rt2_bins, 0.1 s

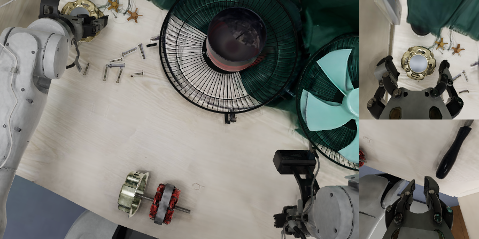R 241 -210 77, -15 13 -98, 33 -93 -18, 22. L 522 330 29, 61 9 -79, 15 -99 0, 107. Camera 236 4 926, 15 5 -99, 32 -95 0

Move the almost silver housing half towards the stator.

0 128 128 128 128 128 128 205 128 128 127 128 128 130 38
